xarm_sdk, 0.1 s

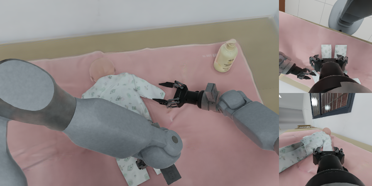R 616 -133 53, 45 84 -31, 88 -47 0, 72. L 346 -94 87, 20 -9 -98, -34 93 -15, 102. Camera 90 -2 1002, 49 -5 -87, -11 -99 0
right.set_servo_cartesian([616.2, -132.8, 53.0, 179.5, -71.9, 62.2])
right.set_gripper_position(599)
left.set_servo_cartesian([345.9, -93.8, 87.3, -171.1, 9.2, -158.5])
left.set_gripper_position(850)

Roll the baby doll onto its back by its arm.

right.set_servo_cartesian([624.5, -116.2, 27.6, 179.6, -71.8, 62.1])
right.set_gripper_position(600)
left.set_servo_cartesian([346.0, -94.0, 87.2, -171.1, 9.1, -158.5])
